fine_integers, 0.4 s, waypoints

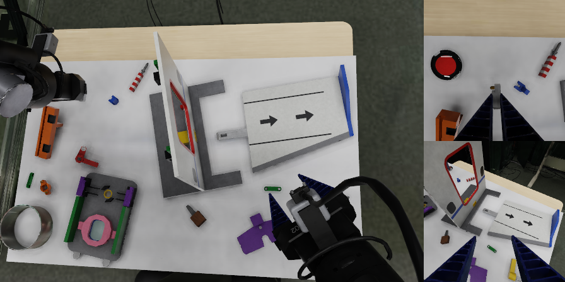R 214 -242 206, 69 46 -56, 57 -82 2, 57. L 440 217 62, 31 -6 -95, 1 -100 7, 13. Camera 155 -203 856, 21 13 -97, 3 -99 -13
21359,-24219,20572,-24483,-7735,-13073,5715,43959,21718,6214,30361,391,4778,1302

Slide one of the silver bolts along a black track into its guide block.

17333,-14801,20687,-20275,-11982,-13203,5766,36470,16020,9860,27554,-258,4515,0
